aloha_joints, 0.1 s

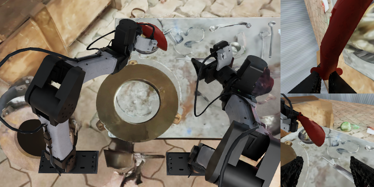R joints -25 77 31 16 -52 -24, 356 -249 151, 82 48 -31, 51 -86 -1, 78. L joints -30 115 68 22 -16 94, 509 -5 121, 89 -20 -41, -35 27 -90, 12. Camera -31 -40 803, 35 2 -94, 2 -100 -1
[-0.516, 2.009, 1.191, 0.385, -0.273, 1.641, 0.13, -0.439, 1.347, 0.547, 0.281, -0.909, -0.415, 0.83]

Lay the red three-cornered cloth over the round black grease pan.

[-0.474, 2.027, 1.036, 0.578, -0.204, 1.589, 0.00, -0.439, 1.347, 0.547, 0.281, -0.909, -0.415, 0.84]
